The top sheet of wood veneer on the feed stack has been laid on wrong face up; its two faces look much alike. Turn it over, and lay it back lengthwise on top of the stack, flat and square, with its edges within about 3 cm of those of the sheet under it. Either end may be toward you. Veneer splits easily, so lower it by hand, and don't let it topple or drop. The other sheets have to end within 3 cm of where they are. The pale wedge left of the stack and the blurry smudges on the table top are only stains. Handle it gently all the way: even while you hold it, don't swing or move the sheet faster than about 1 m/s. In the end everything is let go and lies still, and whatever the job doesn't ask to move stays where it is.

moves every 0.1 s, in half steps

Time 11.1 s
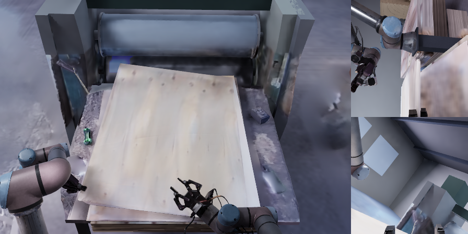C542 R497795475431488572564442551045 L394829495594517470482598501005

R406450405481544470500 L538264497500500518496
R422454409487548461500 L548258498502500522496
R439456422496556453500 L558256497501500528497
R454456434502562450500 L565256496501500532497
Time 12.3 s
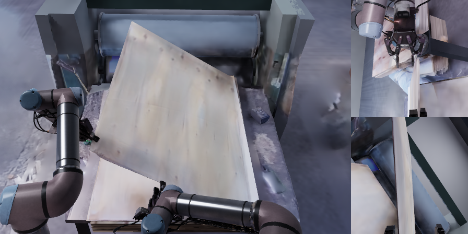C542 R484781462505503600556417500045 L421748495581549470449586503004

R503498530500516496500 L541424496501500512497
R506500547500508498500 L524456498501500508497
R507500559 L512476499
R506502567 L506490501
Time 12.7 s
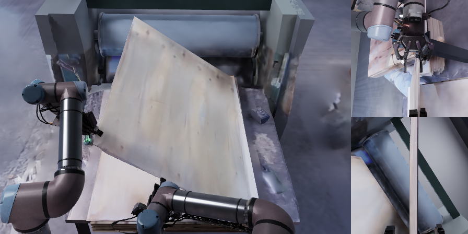C542 R485781467510503599555416497045 L425741494579553470445584503004

R507502561 L502496500
R505502553
R505500537
R502500522
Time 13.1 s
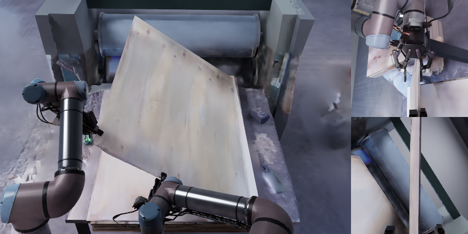C542 R485781474510503599555416497045 L425741494579553470445583503004

R501500512
R499500506
hold
hold
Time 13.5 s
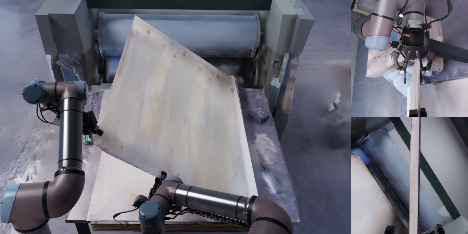C542 R485781475510503599555416497045 L425741494579553470445583503004

hold
hold
R500500500500500500460
R500500500500500500460
R500500500500500500460
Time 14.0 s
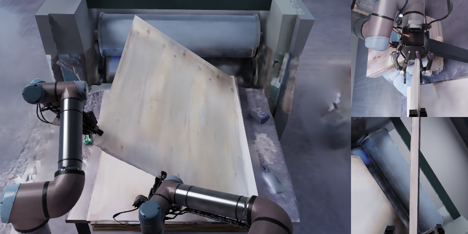C542 R485781475510503599555416497039 L425741494579553470445583503004

hold
R500500500500500500468
R500500500500500500483
hold
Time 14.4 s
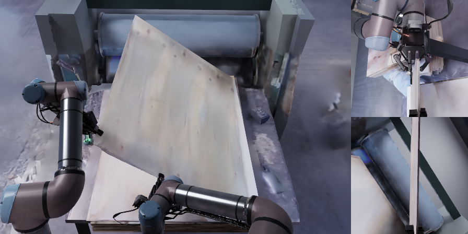C542 R485781475510503599555416497004 L425741494579553470445583503004

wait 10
R500500496 L499500494
R499500492500498500497 L497500490
R494500481500496500497 L490500473500496500497
R489500471500492500497 L484498458500494500497
R484500458500490500497 L477498438500490500497
R480500450500488500497 L471500423500488498497
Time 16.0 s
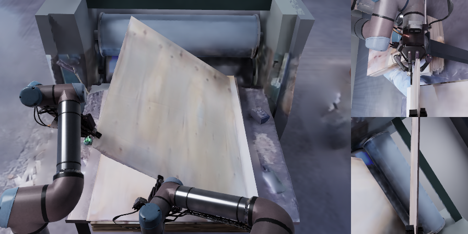C542 R484781472508503600555416498004 L423741490580553471445583501004

R475500442500484500497 L466500409500486498497
R474500435500482500497 L463500398502484500497
R472500431500480500497 L461498392502482500497
R470500431500480500497 L462498388502480500497
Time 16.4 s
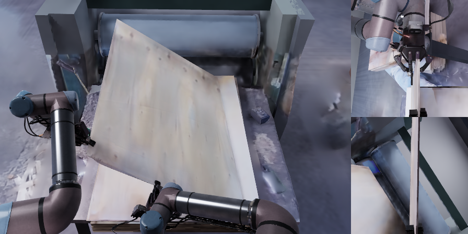C542 R481781465501503600555416502004 L419741478582553477445584498004

R470500433500480500497 L462498388502480500497
R470500435500478500497 L462498388502478500497
R471498439500478500497 L463496392500478500497
R471498443500478500497 L465496394500478500497
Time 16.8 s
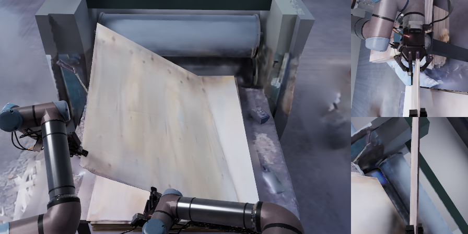C542 R477781457492503600554416507004 L414741465584553484446584493004

R470498449500478502497 L467494401500478502497
R472496453500478502497 L468494405500478502497
R472496459500478502497 L470492411500478502497
R471496465500478502497 L471490415502478502497
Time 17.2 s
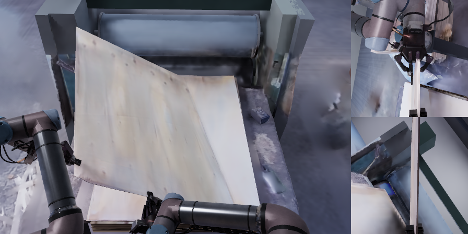C542 R473781451482503598554417512004 L410740454584553492446583488004

R470494471500478502497 L471490421502478502497
R470494477500478502497 L473488425502478502497
R469494483500478502497 L474488433500478502497
R471492489500478502497 L475488440500478502497
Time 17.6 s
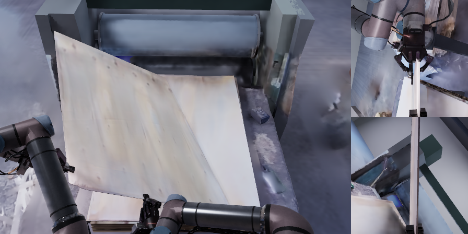C542 R469780448473503596553417517004 L407739445584554500447583483004

R470492495500478502497 L477486448500478502497
R470490501500478502497 L476484454500478504497
R467490509498478502497 L477484460500478504497
R467490513498478502497 L477482466500478504497
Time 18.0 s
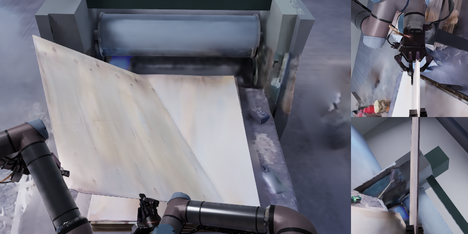C542 R466779448464503593552418522004 L404737440584554507448583478004

R468490517498480502497 L478482474500480504497
R468490521498480502497 L480482480500480504497
R472490522500484502497 L481484486500482504497
R476492520500486502497 L485484491500484502497
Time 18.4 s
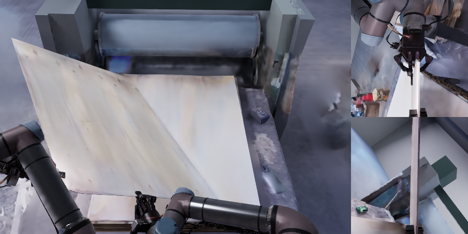C542 R461778451457503590551418527004 L401736437582556514449582473004

R480494516500488502497 L488486495500488502497
R487494515500492502497 L490490497500492502497
R491496509 L494492497
R495498506 L496494498
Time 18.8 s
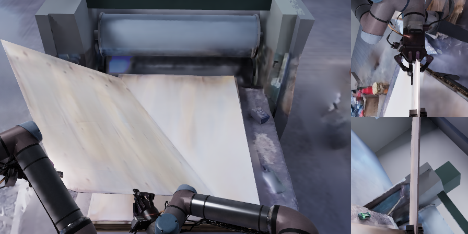C542 R459777452453503588550418529004 L400734437581556517450581471004

L498496498
hold
hold
hold
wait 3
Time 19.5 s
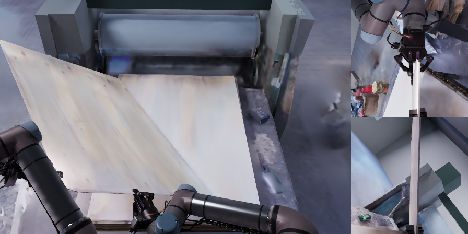C542 R459777452453503588550419529004 L400734436581556517450581471004

L500500500500500500540
L500500500500500500540
L500500500500500500540
L500500500500500500540
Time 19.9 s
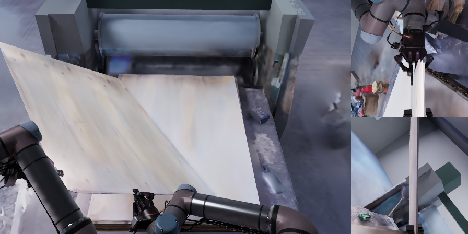C542 R459777453453503588550419529004 L400734436581556517450581470023

L500500500500500500540
L500500500500500500530
L500500500500500500516
L500500500500500500516
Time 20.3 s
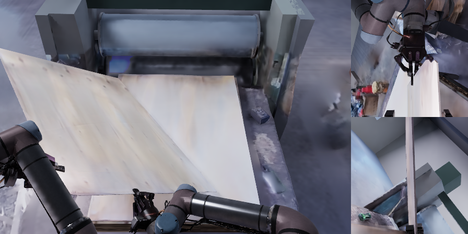C542 R459777453453503588550419529004 L400734436581556517450581470055

L500500500500500500508
hold
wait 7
L490494499
L480486496
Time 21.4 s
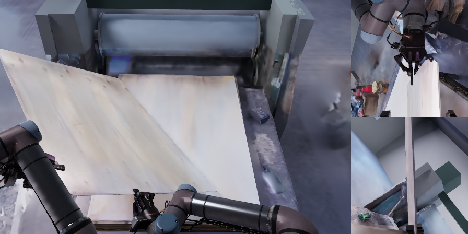C542 R459777453453503588550419529004 L400734436581556517450581470060

L461474492
L445462487
R500490502498500502497 L431452484
R499480506497500506497 L423446483
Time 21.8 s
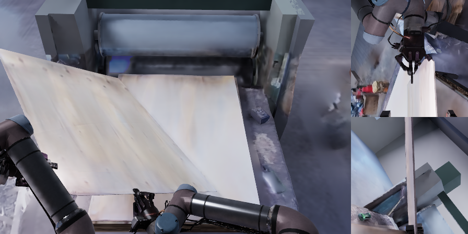C542 R459777453453503588550419529004 L394729435581556517450581470060

R501452512493502513497 L429452484
R500426520490504519497 L437458486
R505394531485508529497 L457472490
R511370537481510536497 L472482494
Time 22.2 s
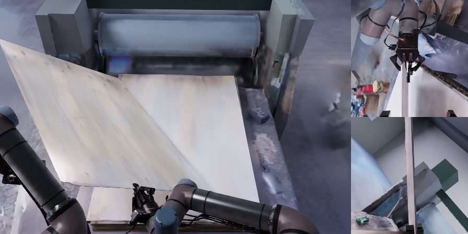C542 R459769455454503589557424532004 L386724434581556517450581470060

R524352548478512544497 L484490495
R535342555475512550497 L492496497
R551342561475514554497 L496498498
R561346564473514556497
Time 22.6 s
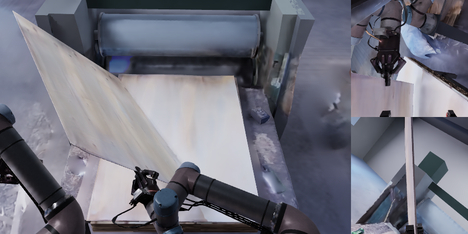C542 R463751461458503591572440535004 L385723433581556517450581470060

R575360563475514558497
R583372564475514560497
R593390561477514560497
R599406557477514558497
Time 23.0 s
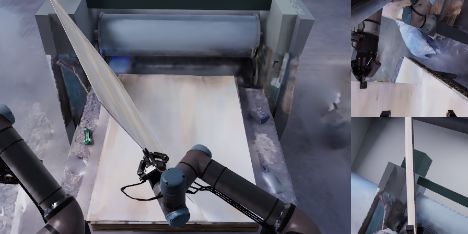C542 R473735469463503593586463535005 L385723433581556517450581470060

R602424553479514558497
R604440551479514556495
R500500500500500500493
R500500500500500500493
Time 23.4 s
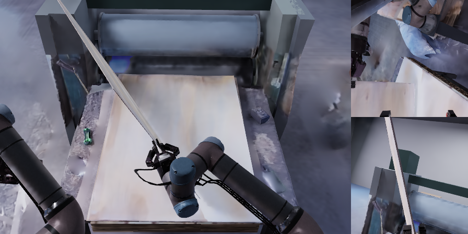C542 R481730473466504594592479534009 L385723433581556517450581470060

R483508490503498490492
R483508492503498492492
R490508495501498494492
R494504497
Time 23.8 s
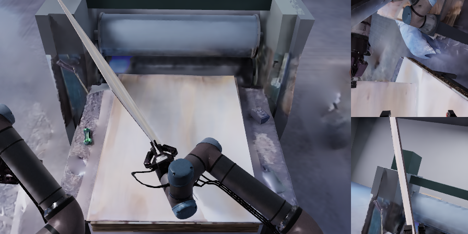C542 R479730472466503594591475534008 L385723433581556517450581470060

R496504500
R498504500
hold
hold
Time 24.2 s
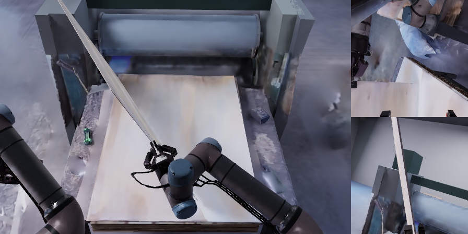C542 R478731472465504594590474535008 L385723433581556517450581470060

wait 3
R500500500502500498493
R500500500503498494493
R498502500505496488493
R498502500506492482493
R496502500506492478494
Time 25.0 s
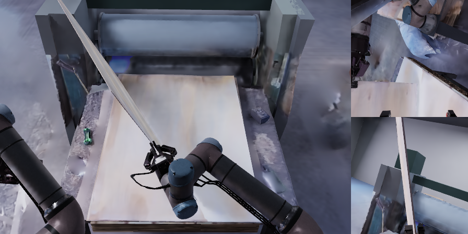C542 R478731472464504593588470536006 L385723433581556517450581470060

R496502500506490476494
R496502500506490478495
R498502500506492480496
R498500500505494486497
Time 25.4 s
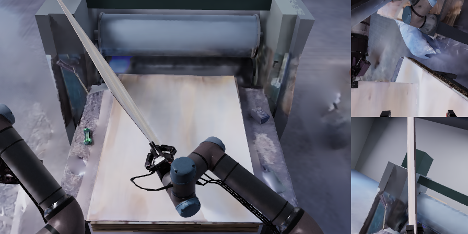C542 R478731472461505592584462538004 L385723433581556517450581470060

R498502500503496492497
hold
hold
hold
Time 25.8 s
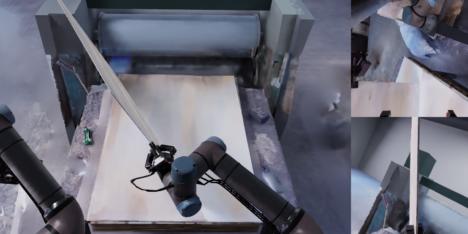C542 R477731472459506591582458539004 L385723433581556517450581470060

hold
R508504501
R516508499502498498497
R540516504502496498497
R562522504504494496497
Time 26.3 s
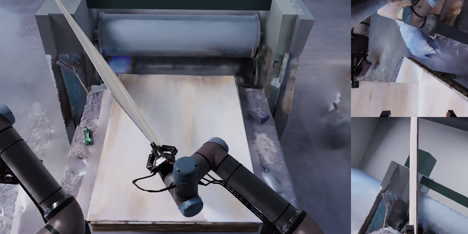C542 R478732472459506591582458540004 L385723433581556517450581470060

R597528513504490498497
R627530521504488500497
R636518530501490508497
R635506534499492512497
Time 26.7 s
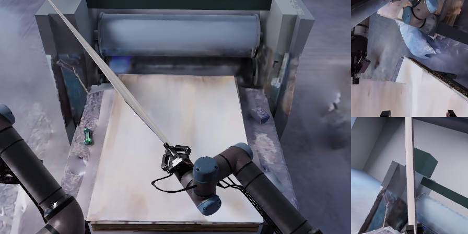C542 R493736475455505589580458543004 L385723433581556517450581470060

R621484539494496522497
R611466544490500527497
R581454541485506533497
R557448537483510537497
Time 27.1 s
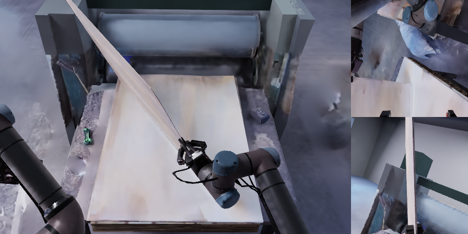C542 R506733480454504589584468544004 L385723433581556517450581470060

R534448529480514542497
R516452522480518544497
R509462517480520548497
R505472510479522550497
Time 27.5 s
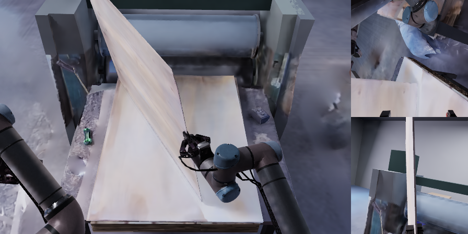C542 R509728484460504591591487540004 L385723433581556517450581470060

R509486507481522553497
R516498503481522553497
R522512500483522553497
R528524497483520553497
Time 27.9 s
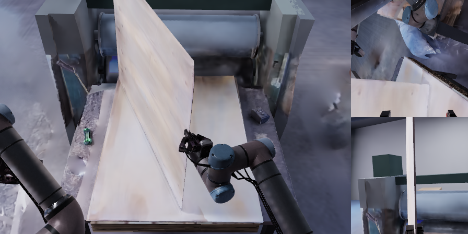C542 R511727484468503595594511532004 L385723433581556517450581470060

R535542491485520553497
R541558488485518553497
R550576484487518555497
R558592481489518555497
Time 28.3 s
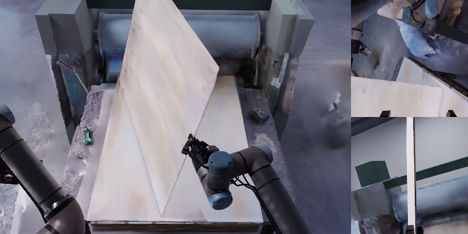C542 R516734483475503597592533523004 L385723433581556517450581470060

R562612477489518557497
R567628474491518559497
R565646470491516559497
R563660465490516561497
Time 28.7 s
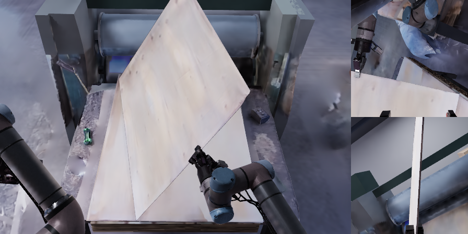C542 R523749481481502598582555514004 L385723433581556517450581470060

R558678463492514562497
R552690458492514564497
R542704456494514564497
R534716453494514564497
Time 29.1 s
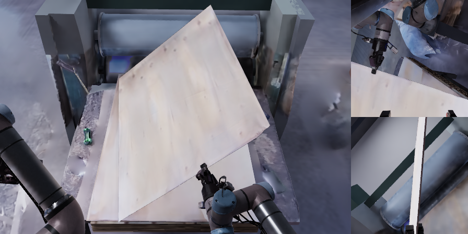C542 R530771476487502599566575507005 L385723433581556517450581470060

R521730450496514564497
R511740447496514564497
R497740446498512562497
R487734445499512558497
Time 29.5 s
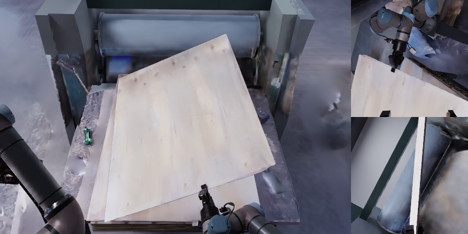C542 R531800471492501600544590503005 L385723433581556517450581470060

R479714448499510552497
R472694451500510546497
R468670457500508540497
R465650461501508534497
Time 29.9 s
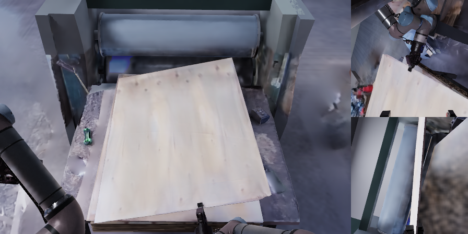C542 R527824466497500600525597501005 L385723433581556517450581470060

R463632465501506530497
R463620469501506528497
R462608473502506524497
R462600475502506522496
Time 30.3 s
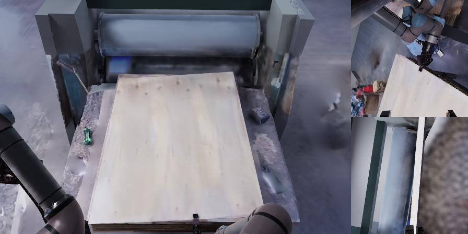C542 R523839462499499600513599501005 L385723433581556517450581470060

R464588479502504520496
R465578483502504518496
R473560486501502514496
R477546490501502512496
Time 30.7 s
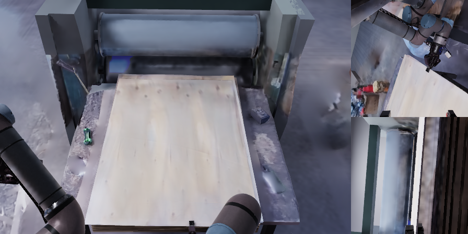C542 R519849460501498600506600501005 L385723433581556517450581470060

R485528493499502508496
R490516495
R494508497
R498504498
